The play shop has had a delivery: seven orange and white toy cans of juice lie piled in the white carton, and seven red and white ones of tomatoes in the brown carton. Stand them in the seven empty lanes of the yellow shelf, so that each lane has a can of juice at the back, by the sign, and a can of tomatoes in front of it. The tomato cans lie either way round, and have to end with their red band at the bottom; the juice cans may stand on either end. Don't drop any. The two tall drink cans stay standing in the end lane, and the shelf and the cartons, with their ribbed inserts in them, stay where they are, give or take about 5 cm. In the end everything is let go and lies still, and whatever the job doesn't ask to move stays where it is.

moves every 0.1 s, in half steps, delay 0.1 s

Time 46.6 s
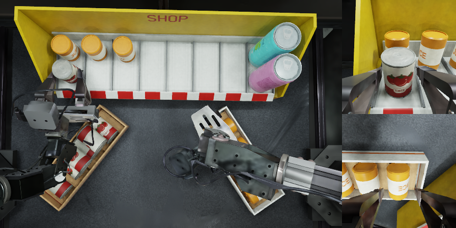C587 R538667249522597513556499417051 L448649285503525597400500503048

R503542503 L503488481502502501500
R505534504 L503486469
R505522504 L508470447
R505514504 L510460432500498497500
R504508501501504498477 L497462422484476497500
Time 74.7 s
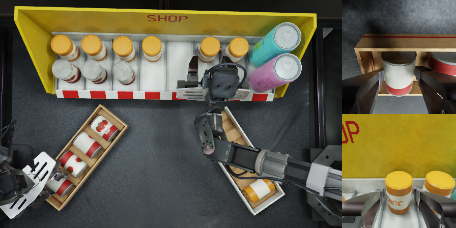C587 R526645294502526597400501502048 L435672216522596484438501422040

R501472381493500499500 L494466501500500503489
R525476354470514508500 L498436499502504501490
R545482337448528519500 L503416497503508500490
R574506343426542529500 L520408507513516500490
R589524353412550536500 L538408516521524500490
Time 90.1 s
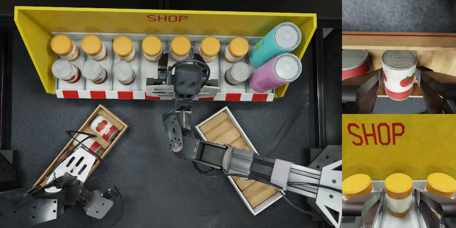C587 R511645298502526596400500502048 L443673229480597516562500579040

R500490435498498493500 L500476497499502502489
R507484420495498488500 L504454498500500500489
R530480402483500473500 L511416499501498496490
R550482390472500461500 L516392500502496494490
R579484389456496450500 L535378511513486487490
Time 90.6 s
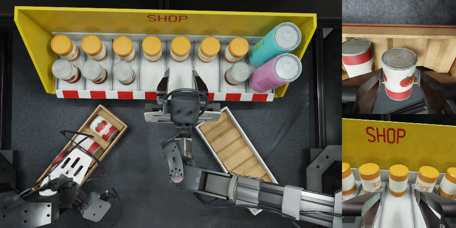C587 R513639279504533594401513500048 L442663229477596516560501580040

R598488389441490443500 L553376524524478481490
R606492395431476445500 L588398545537460468490
R603498396424464450500 L613422561547448459490
R601498394424448460500 L635444576552440447490
R603498393424438466500 L645456582554440438490
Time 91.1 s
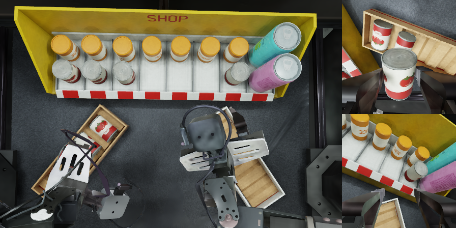C587 R534633256506572569417542463048 L460645240489592537525466591040

R600498393430424478500 L647458586550440430490
R603498396433418486500 L647456589550442424490
R599498400443412499500 L642452592545446418490
R596498398448408509500 L641450597543448414490
R577502408459418515500 L638446600538452407490
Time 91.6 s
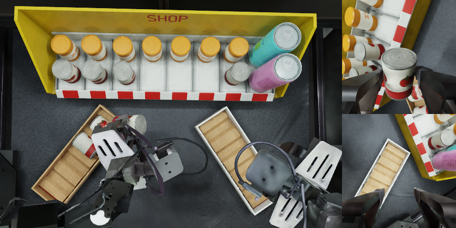C587 R556627232479595523469516406048 L490639259510573568455442568040

R559506419466432516500 L637446598537458403490
R535514446478460508500 L636442593534466400490
R517518464485482503500 L634440589531474401490
R503522481491494495500 L617444575526484412490
R498522490494498492500 L604446563523490423490
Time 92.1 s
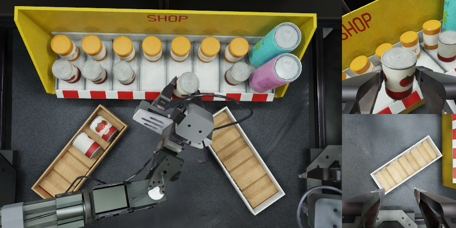C587 R565624222463593502499501400048 L518634278529540587409483538040

R495522496494498492500 L573456543518496447490
R495524496496498492500 L552464525514500465490
R494524498496500492500 L526486509510502482490
R494522498496500492500 L512506502506502492490
R496516499497500495500 L506516499505502497490
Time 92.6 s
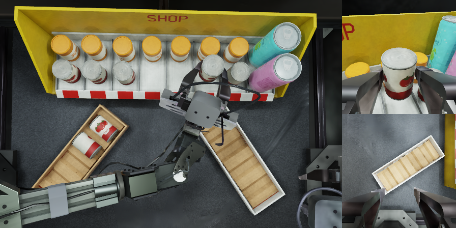C587 R565626221465594500500500400048 L527635284535527590407503535040

R497510500 L504524501
R499506502 L503524500
R500504500 L503522500
R500502500 L503510500
L503498500
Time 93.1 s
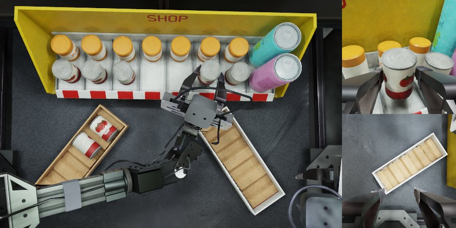C587 R565627221466594500500499400048 L528645283535526590407502536040

L503486500
L503478500
L503476500
L503476500
L503478500
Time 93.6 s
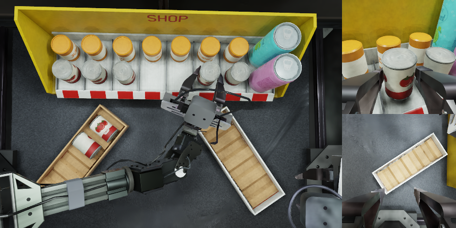C587 R565627221466594500500499400048 L528646283535526590407502536040

L503480500
L501480498
L501484498
L502484501
L500490500
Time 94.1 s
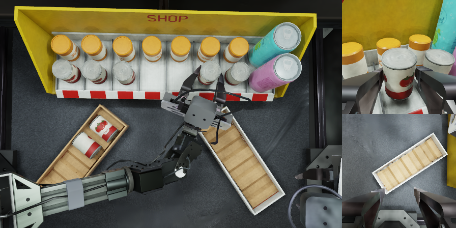C587 R565627221466594500500499400048 L528645284535525590407502536040

L500492500
L500494500
hold
hold
hold
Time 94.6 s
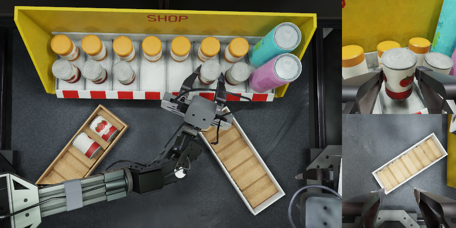C587 R565627221466594500500499400048 L528644284536525590407503536040

L500514500
L500526500499500504490
L498538499499500507490
L497548500498500509490
L497552500497500510490
L497548500498500509490
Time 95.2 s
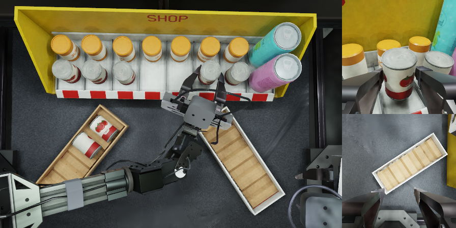C587 R565627221466594500500499400048 L528645284535525590407503536040

L498540499499500507514
L498532499499500507510
L500526497499502507506
L501526496499502507500
L495516478499500504500
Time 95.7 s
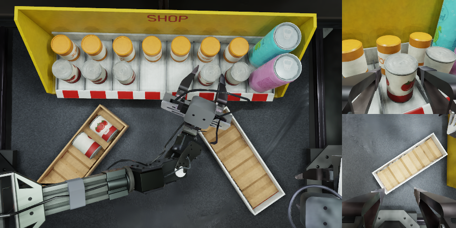C587 R565627221466594500500499400048 L528646284535525590407502536049

L491504458
L475498433496498505500
L464484415491496505500
L421490413468478504500
L383502415446460502500
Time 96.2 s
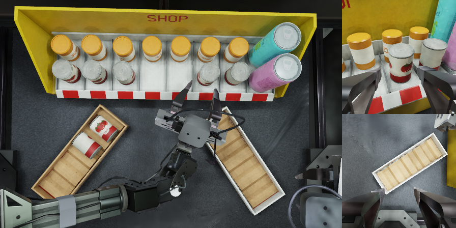C587 R565627221466594500500499400048 L520645271530533590405502531049

L352518437424442497500
L337534452411430494500
L338542456405428486500
L344546456404428480500
L349546450405428473500
